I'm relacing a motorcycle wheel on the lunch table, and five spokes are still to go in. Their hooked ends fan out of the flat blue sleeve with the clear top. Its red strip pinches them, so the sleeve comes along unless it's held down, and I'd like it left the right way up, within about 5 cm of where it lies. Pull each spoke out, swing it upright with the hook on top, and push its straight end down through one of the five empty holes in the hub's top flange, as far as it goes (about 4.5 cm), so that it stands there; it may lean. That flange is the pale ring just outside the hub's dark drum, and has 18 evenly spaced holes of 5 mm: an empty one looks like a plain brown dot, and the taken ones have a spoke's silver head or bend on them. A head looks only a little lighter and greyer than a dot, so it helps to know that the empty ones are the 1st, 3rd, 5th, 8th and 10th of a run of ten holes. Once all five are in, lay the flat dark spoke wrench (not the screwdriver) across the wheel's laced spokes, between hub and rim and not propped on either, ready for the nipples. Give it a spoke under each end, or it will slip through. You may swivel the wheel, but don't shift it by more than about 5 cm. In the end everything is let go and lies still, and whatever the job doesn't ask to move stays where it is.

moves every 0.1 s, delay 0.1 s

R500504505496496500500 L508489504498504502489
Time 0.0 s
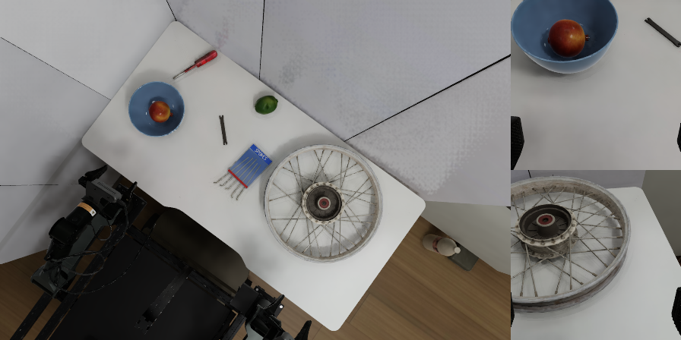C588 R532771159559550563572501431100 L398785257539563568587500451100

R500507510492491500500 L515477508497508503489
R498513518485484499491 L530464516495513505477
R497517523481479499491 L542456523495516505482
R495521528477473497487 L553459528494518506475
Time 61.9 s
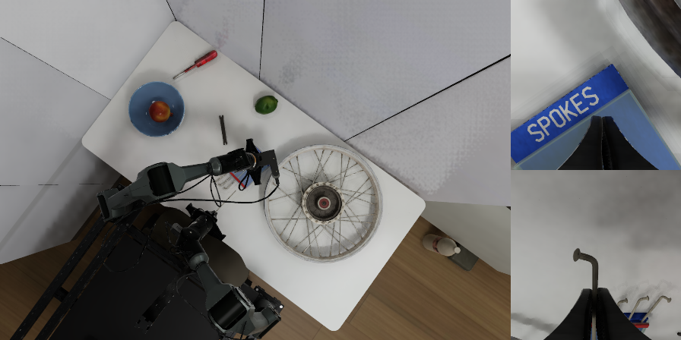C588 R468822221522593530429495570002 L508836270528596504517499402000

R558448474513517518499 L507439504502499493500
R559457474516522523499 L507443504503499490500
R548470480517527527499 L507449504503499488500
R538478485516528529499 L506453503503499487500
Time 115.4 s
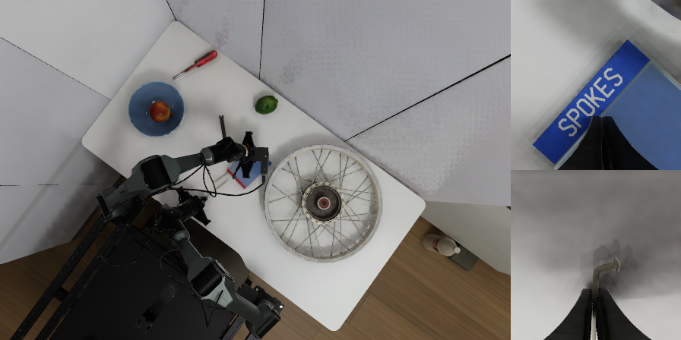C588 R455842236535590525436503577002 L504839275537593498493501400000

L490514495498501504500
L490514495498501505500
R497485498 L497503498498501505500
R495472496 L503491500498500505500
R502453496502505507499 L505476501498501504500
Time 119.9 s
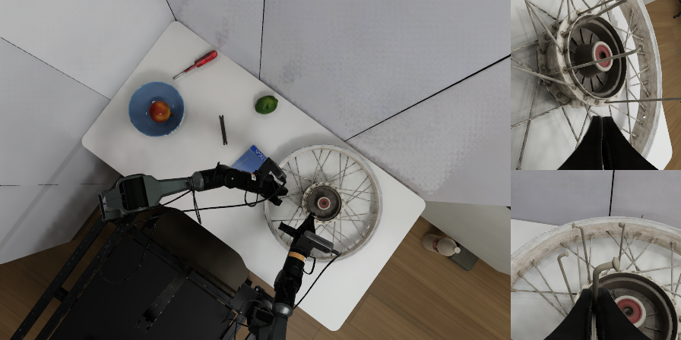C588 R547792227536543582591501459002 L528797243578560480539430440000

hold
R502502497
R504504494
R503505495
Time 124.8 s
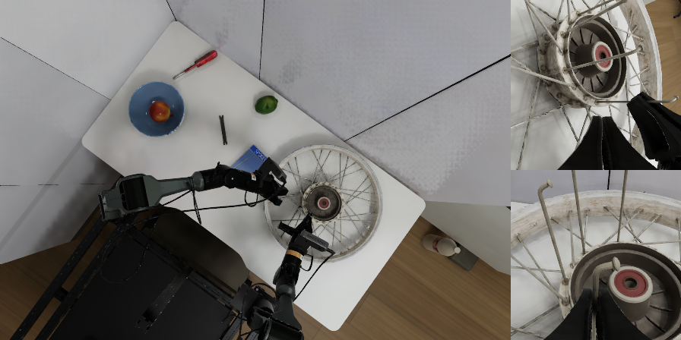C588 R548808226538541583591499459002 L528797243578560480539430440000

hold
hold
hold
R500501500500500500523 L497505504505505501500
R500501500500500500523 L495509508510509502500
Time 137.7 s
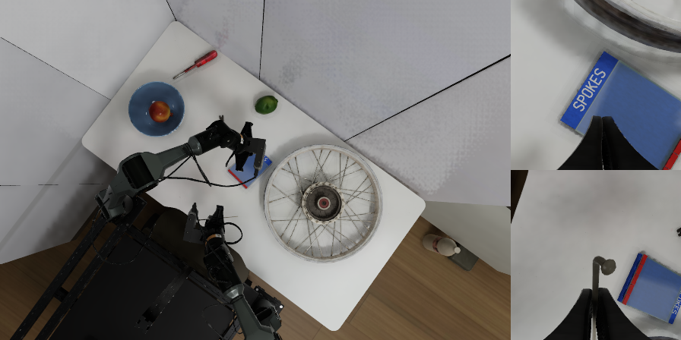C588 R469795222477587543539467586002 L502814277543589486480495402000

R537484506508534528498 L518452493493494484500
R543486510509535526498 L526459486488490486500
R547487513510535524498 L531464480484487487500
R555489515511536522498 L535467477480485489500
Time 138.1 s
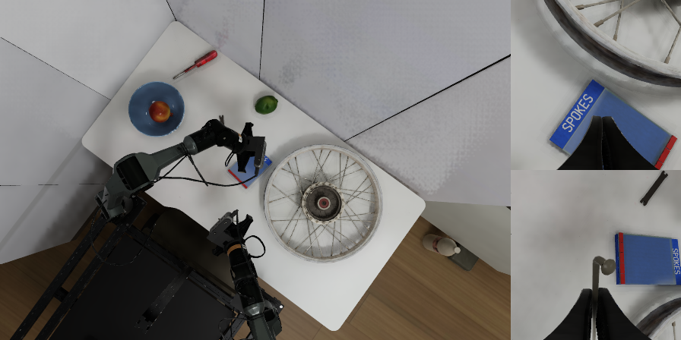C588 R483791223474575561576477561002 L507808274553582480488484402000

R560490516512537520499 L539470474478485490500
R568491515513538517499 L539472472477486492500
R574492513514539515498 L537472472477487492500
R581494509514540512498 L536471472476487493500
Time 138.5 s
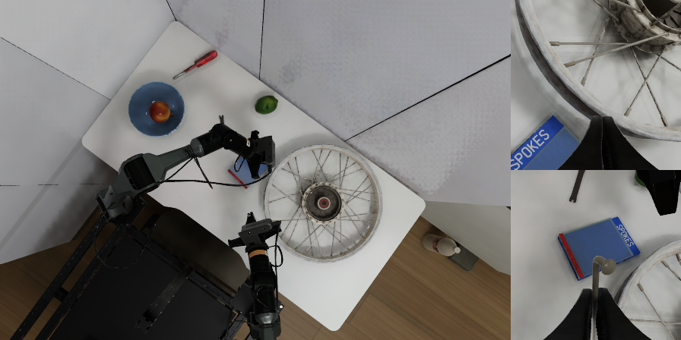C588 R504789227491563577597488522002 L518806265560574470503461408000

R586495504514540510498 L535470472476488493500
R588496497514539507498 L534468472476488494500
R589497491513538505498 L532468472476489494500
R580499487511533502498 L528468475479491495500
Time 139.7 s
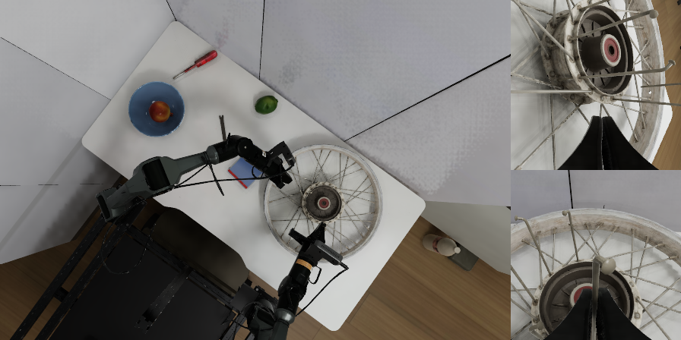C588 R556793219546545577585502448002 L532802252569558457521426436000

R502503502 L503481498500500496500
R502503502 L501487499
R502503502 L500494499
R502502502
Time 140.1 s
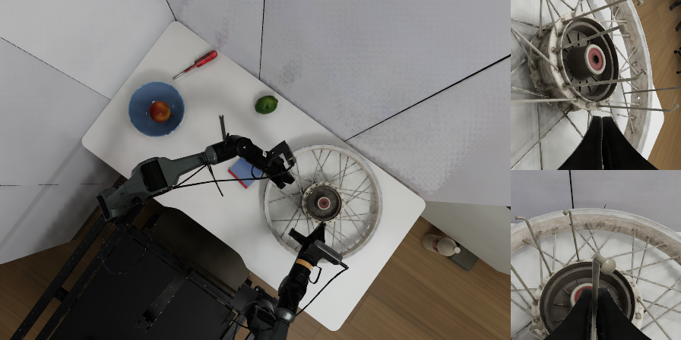C588 R556793219546545577585502448002 L533797252572555457519426436000

R502500501
hold
hold
hold
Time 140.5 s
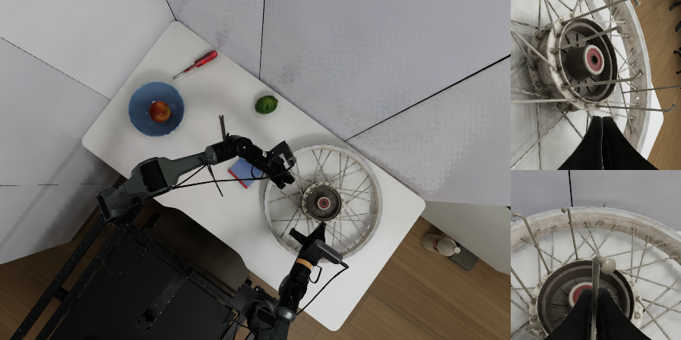C588 R556794219546545576585501448002 L533797252572555457519426436000

hold
R502501499
R505502498
R504503498
R501504499
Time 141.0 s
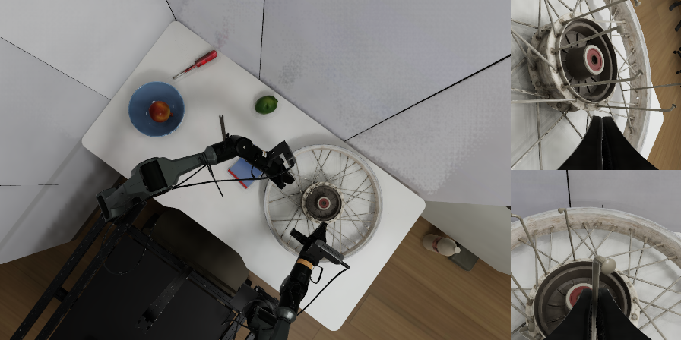C588 R558794219547544577585501448002 L533797252572555457519426436000

R499505499
R499507499
R499508498
R498509498
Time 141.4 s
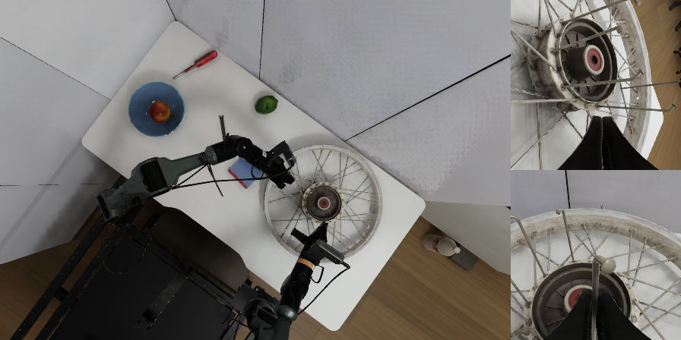C588 R558795219547544577585501448002 L533797252572555457519426436000

R498507498
R498505498
R498504498
R498503498
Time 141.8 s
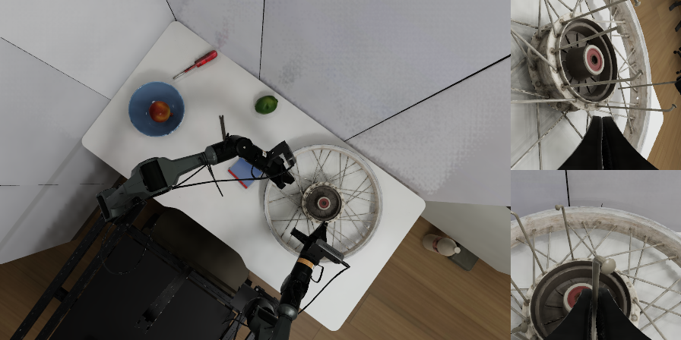C588 R558796219547544577585501448002 L533797252572555457519426436000

R499503498
R500502499
hold
hold
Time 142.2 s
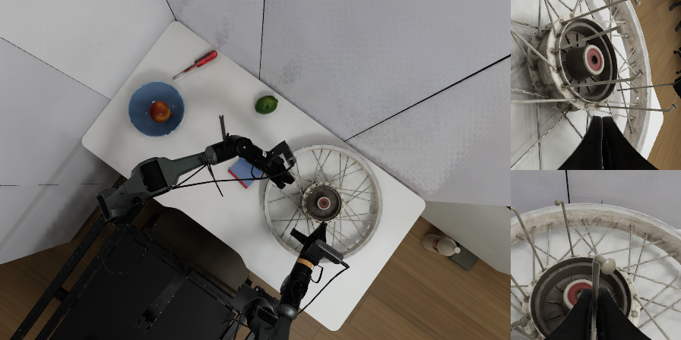C588 R558797219546545577585501448002 L533797252572555457519426436000

hold
hold
R499500499
hold
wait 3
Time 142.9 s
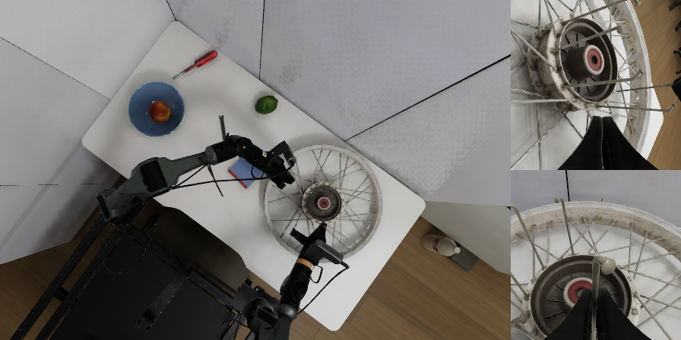C588 R557797218546545576585501448002 L533797252572555457519426436000

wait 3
R499501500
R499502500
R499502500501501501498
R500503500501502503498
R500504500499500500498
R499505500497498497498
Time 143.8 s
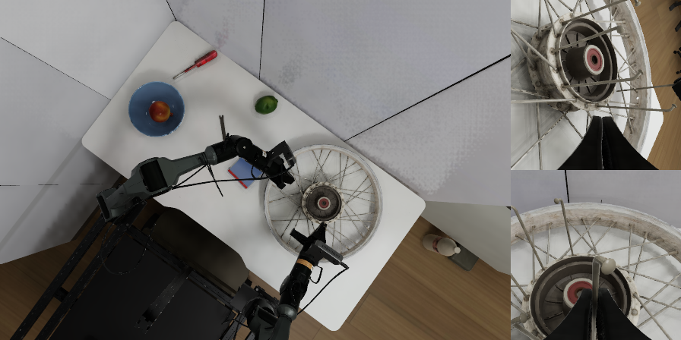C588 R558797218547544577585501447002 L533797252572555457519426436000

R499505501499500500498
R499505501501502503498
R499505501500500501498
R500506500498498498498
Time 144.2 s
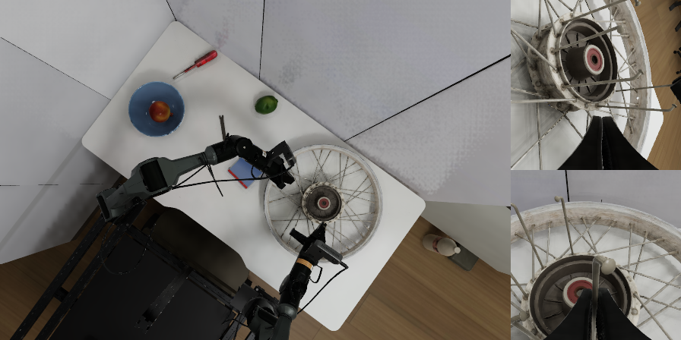C588 R558798218547544576585501447002 L533797252572555457519426436000

R500507500498499499498
R499508500499500501498
R500507500
R501505500
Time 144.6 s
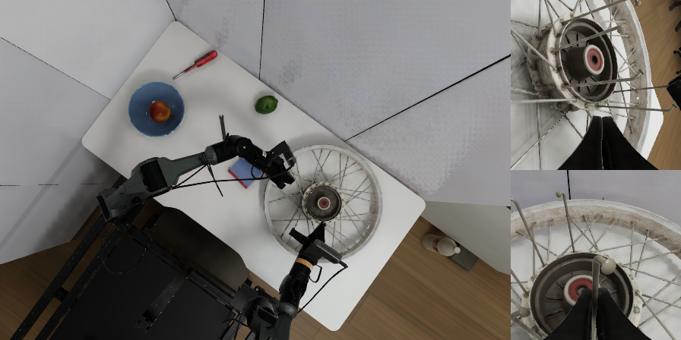C588 R557799218546544577586500448002 L533797252572555457519426436000

R501503500
R500503500
R500503500
R500503500
R501503499
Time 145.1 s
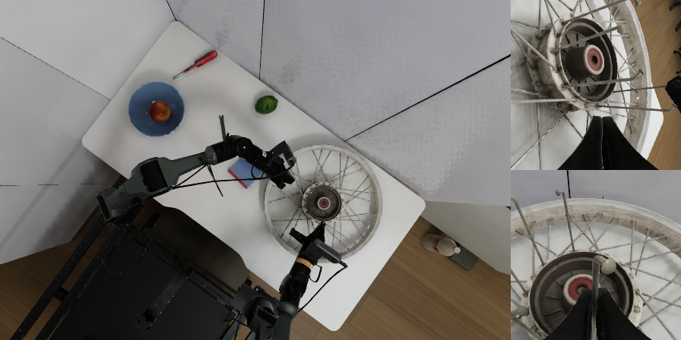C588 R557799218546544577586500448002 L533797252572555457519426436000

R501502499
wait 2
R500506500
R501511500501500500498
R501516499
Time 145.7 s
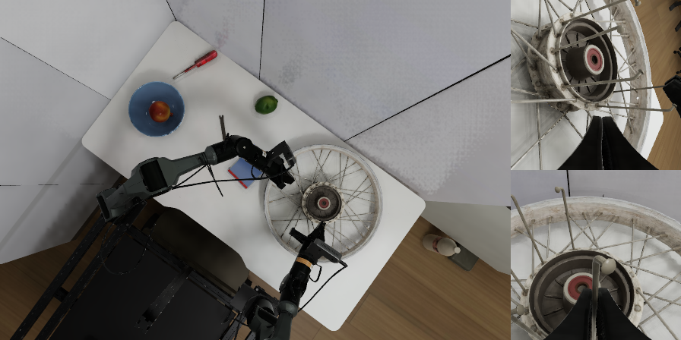C588 R557801218546545576585501448002 L533797252572555457519426436000

R501517499502500499498
R500517499502499498498
R500517500503499498498
R499513500503499498498
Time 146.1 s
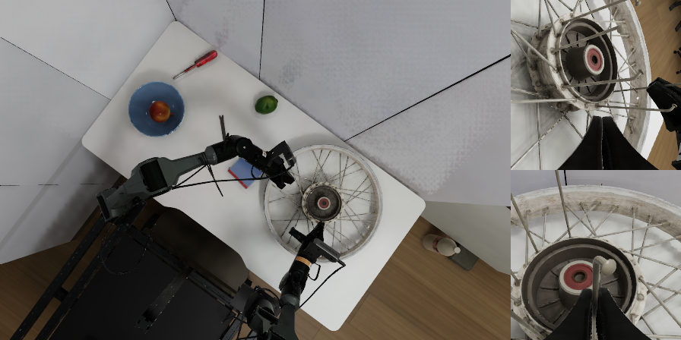C588 R558808218547544577585502447002 L533797252572555457519426436000

R499509500
R500503501
hold
hold
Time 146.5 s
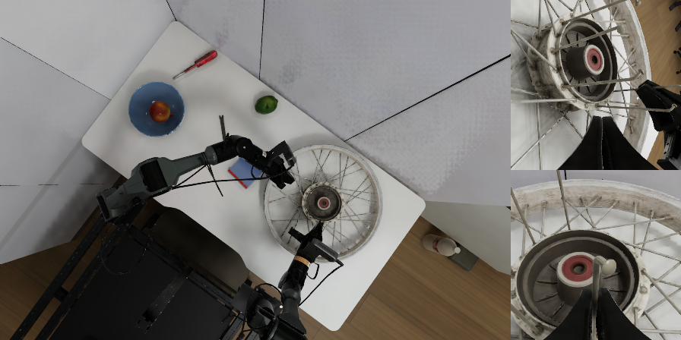C588 R557811218547542577585502447002 L533797252572555457519426436000

hold
hold
hold
hold
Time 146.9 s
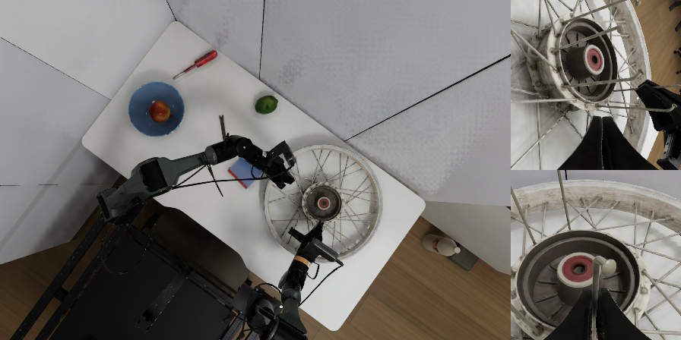C588 R557810218547542578585501448002 L533797252572555457519426436000

hold
hold
hold
R500500500500500500522 L492490504502500500500
R500500500500500500522 L484480508504499500500
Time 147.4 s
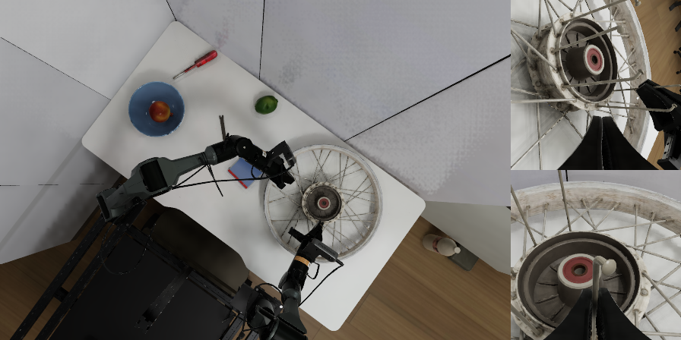C588 R557810218547542578585501448008 L533797252572555457519425436000

R500500500500500500515 L471466513506498500500
L461457517508498501500
R493496489 L452455519510497501500
R487492478 L447456517510497502500
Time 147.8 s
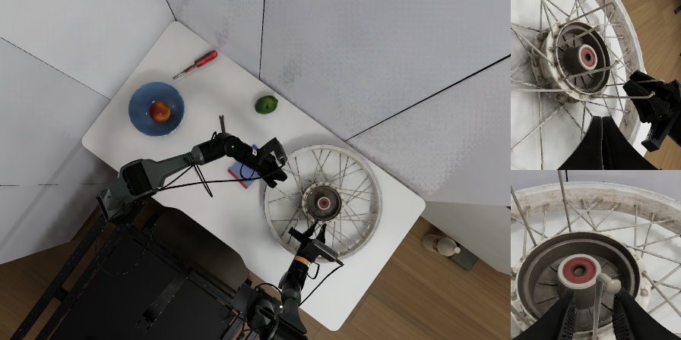C588 R557810217547542578585501448023 L523782256573557463520431431000

R472490477499495501500 L443461514510497503500
R460492483498489501500 L440465512510496503500
R448499507494480502500 L437470509511495504500
R440504528492472501500 L435473508511495504500
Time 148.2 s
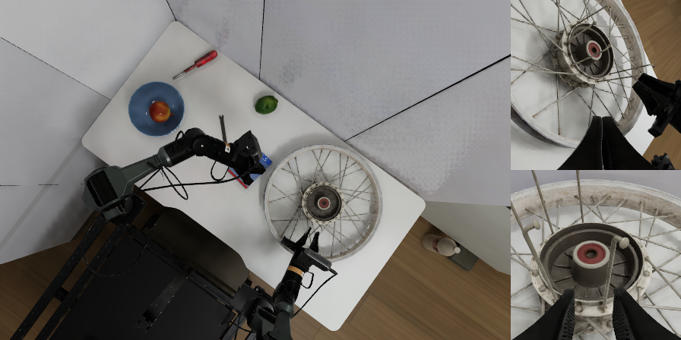C588 R547807212539543581590501456023 L504768260574561474524439424000

R435506543490467500500 L433477506511494505500
R434504551490466498500 L431481505511493505500
R432507552489467497500 L430487503511491505500
R432509551488468495500 L429490502512491505500
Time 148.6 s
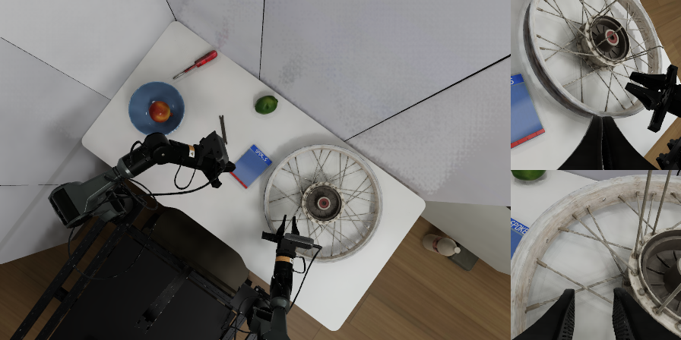C588 R525809227508551586600498492023 L482759261574566487531450419000

R433510551487471493500 L431496500511490506500
R435509552488473491500 L432500499511490506500
R439508555489479490506 L443504499509490505500
R442508557490483490506 L454506499507492505500
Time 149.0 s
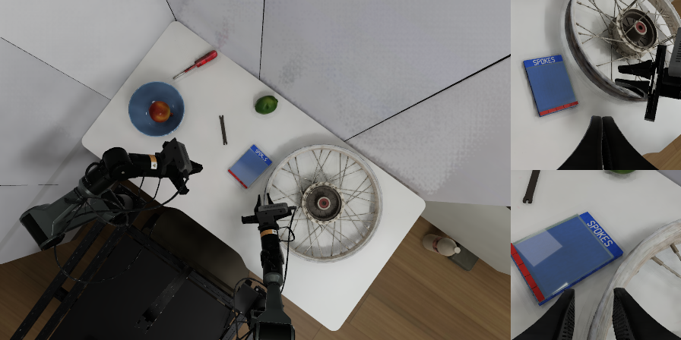C588 R504812245486562577596491525026 L460756260572569503541461417000

R447508561490490491500 L473506501504495504500
R450508563491495492500 L487505502502497503500
R455510565491502496500 L495504503
R458512566491508499500 L498503503
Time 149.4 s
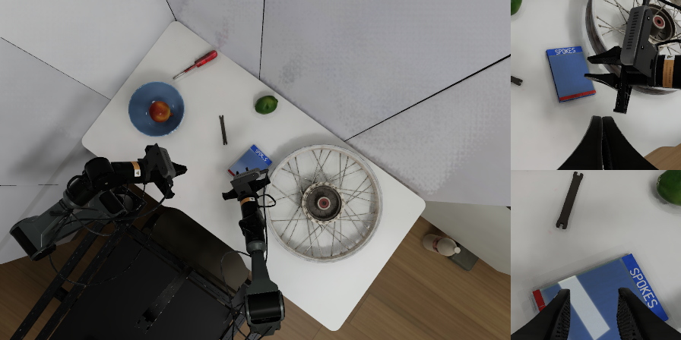C588 R487815267485570570592484535028 L453757259570571508545465418000

R465516561490514505500 L498503503
R470519556490517508500 L498503503
R478519542490516511500 L499502503
R483518531491514511500 L499501502
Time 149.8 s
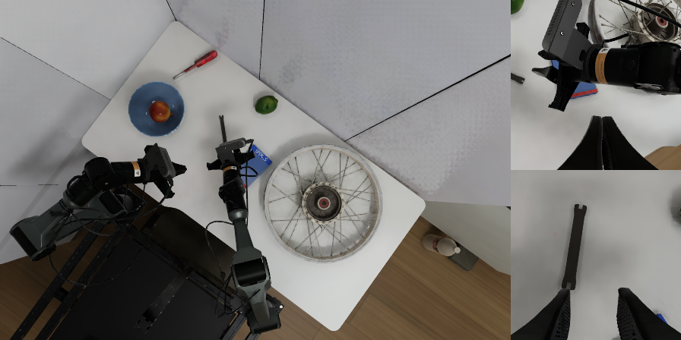C588 R478822287491575565597493521028 L453758260570571509545466418000

R489511515494509508500
R493503506496504504500
R495498500
R495495500
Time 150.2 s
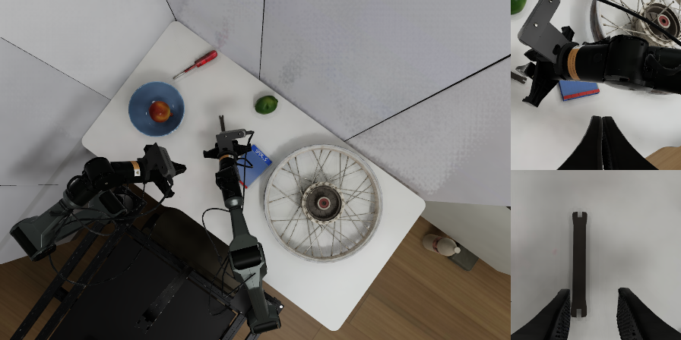C588 R476826291492578562599500514028 L453758260570571509546466418000

R495495500
R495495500
R496497499
R497498499
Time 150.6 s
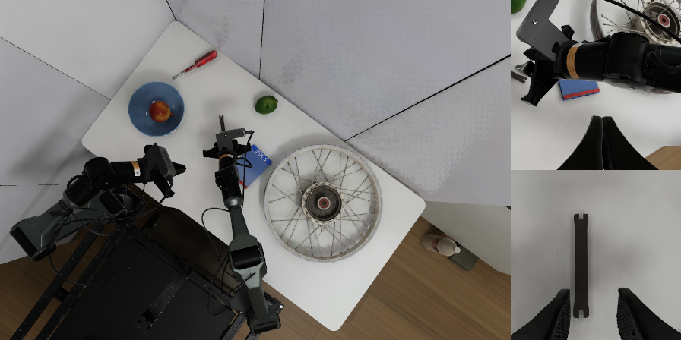C588 R476825291491578562599500514028 L453758260569571509546466418000

R498499500
hold
hold
hold
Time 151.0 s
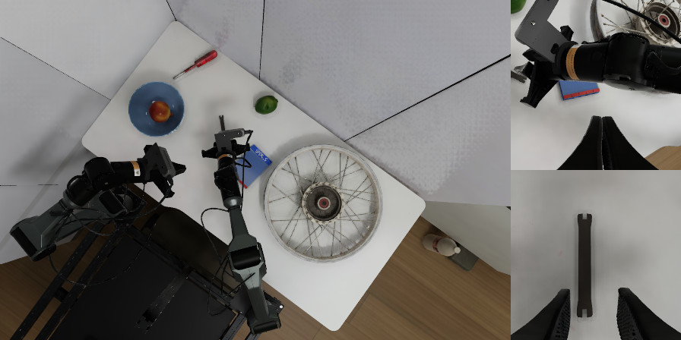C588 R475825291491578562599500514028 L453758260569571509546466418000

hold
R498509506
R495519512
R493529518
R492535519
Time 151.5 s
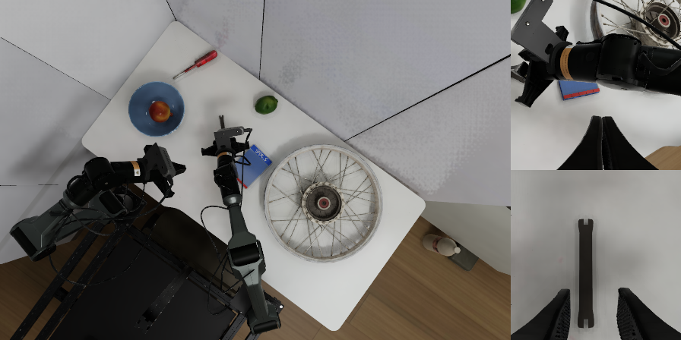C588 R474829295491578562599500514028 L453758260569571509546466418000

R493533518
R495528516
R497521514
R498517512
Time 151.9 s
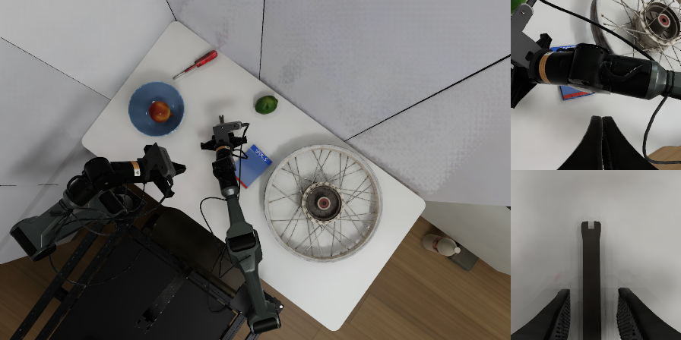C588 R472839300491578562599500514028 L453758260569571509546466418000

R499512509
R500509507
R501506504
R502503502
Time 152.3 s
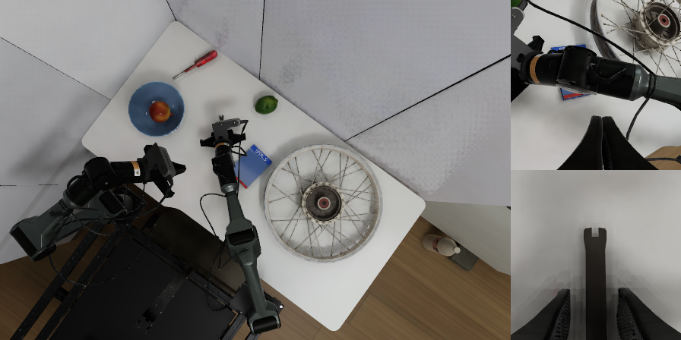C588 R471843303491578562599500514028 L453758260569571509546466418000

R502501500
R502501500
R503501500
R503501500
R502501500
R502500500
R502501500
R502500500
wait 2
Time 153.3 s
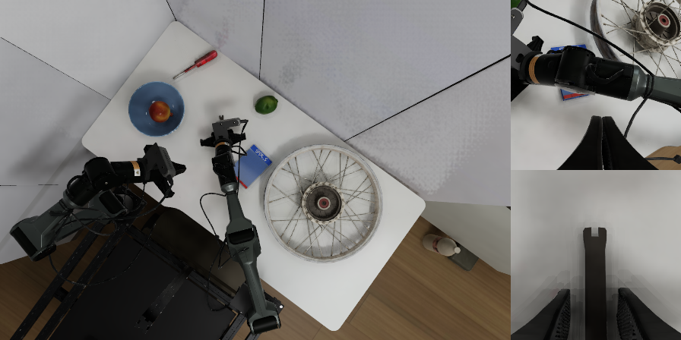C588 R471843303491579561599500514028 L453758260570571509546466418000

hold
R500501501
R499502501
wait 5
R500501500501499500471
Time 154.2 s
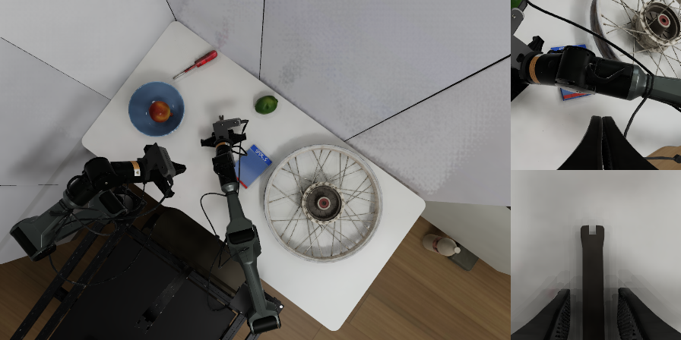C588 R471844303491578561599500514028 L453758260569571509546466418000

R500501500500499500471
R500502499500499500485
R501501499499500500487
R501501499499500500487
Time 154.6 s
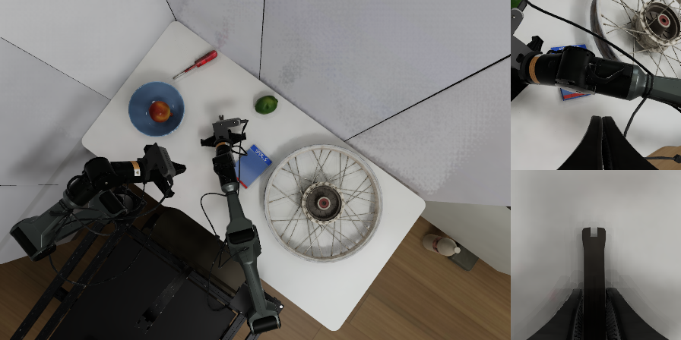C588 R471843303491578562599500515013 L453758260569571509546466418000

R501501499500500500487
R501486498
R501472498
R502452496
R503434496
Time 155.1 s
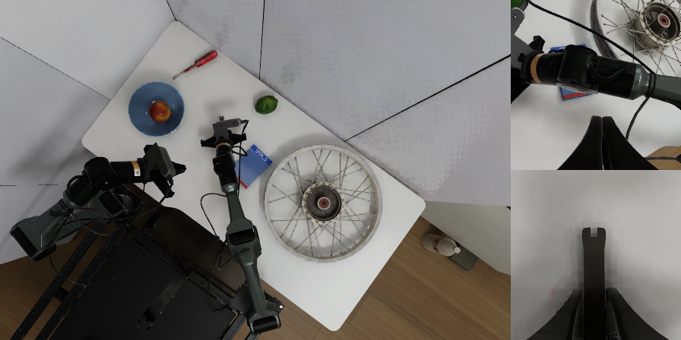C588 R472840302491579560599500515013 L453758260569571509546466418000

R509425494501501500490
R515424491501502500490
R529430487499503501490
R540434484498505501490
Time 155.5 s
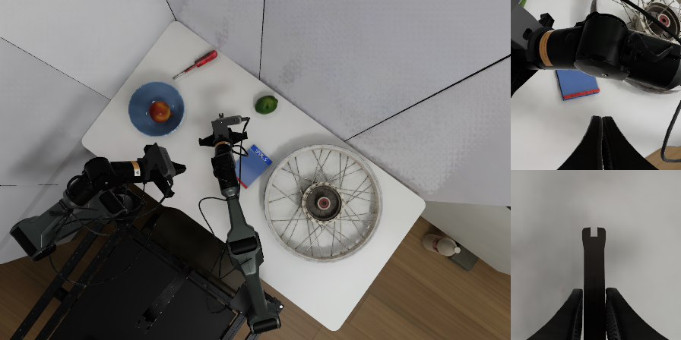C588 R475818300491579561599500514013 L453758260569571509546466418000

R555440481497507501490
R564445479497508501490
R568450474497508502490
R568453470497509502490
